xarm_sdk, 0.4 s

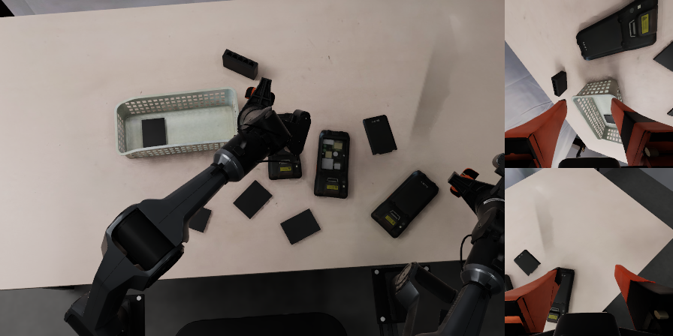R 166 -446 167, 42 -38 -82, -66 -75 0, 85. L 369 -17 138, 45 8 -89, -85 36 -39, 70. Camera 2 17 1105, 26 -3 -96, -10 -99 0
right.set_servo_cartesian([165.9, -446.0, 166.6, 179.7, -34.6, -41.4])
right.set_gripper_position(726)
left.set_servo_cartesian([368.9, -16.6, 137.6, -156.3, 13.2, -107.2])
left.set_gripper_position(597)

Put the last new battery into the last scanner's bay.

right.set_servo_cartesian([165.9, -446.1, 166.6, 179.7, -34.6, -41.4])
right.set_gripper_position(728)
left.set_servo_cartesian([393.5, 70.2, 141.6, -161.2, -1.9, -68.8])
left.set_gripper_position(586)
